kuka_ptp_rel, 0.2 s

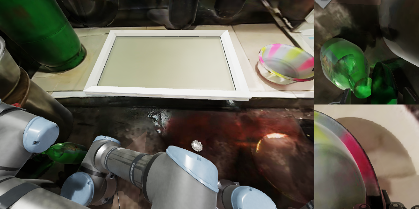R joints -126 -137 -50 -70 108 -2, 662 -852 191, 36 12 -92, -48 -83 -30, 17. L joints -14 -39 -136 -80 104 -147, 120 505 248, -17 30 -94, -68 65 34, 70. Camera 74 0 754, 49 7 -87, 7 -100 -4

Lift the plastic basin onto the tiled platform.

R: GRIP(0.0)
L: PTP_REL {A1 -0.12, A2 0.01, A3 0.04, A4 -0.06, A5 0.03, A6 -0.12}
L: GRIP(69.9)
